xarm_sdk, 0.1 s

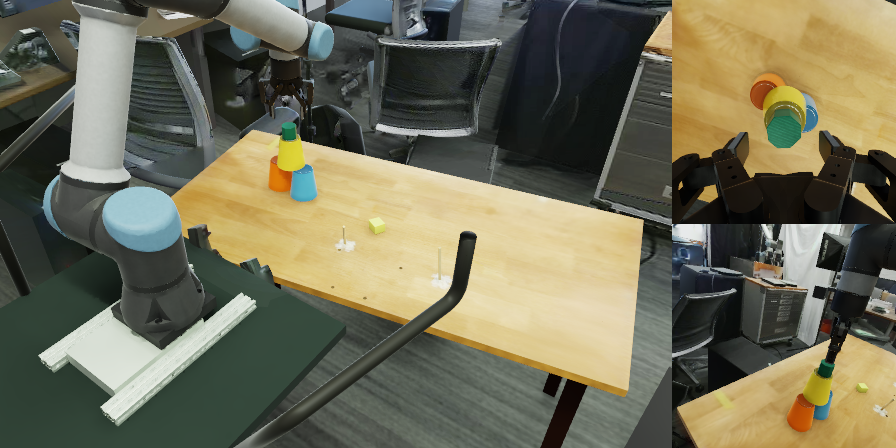R 588 183 236, -1 0 -100, 55 -84 0, 65. Camera -427 -711 909, 64 47 -61, 59 -81 0
arm.set_servo_cartesian([587.9, 183.1, 235.6, -179.9, 0.7, 33.3])
arm.set_gripper_position(647)

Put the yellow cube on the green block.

arm.set_servo_cartesian([588.7, 183.5, 262.6, -179.9, 0.2, 33.3])
arm.set_gripper_position(848)
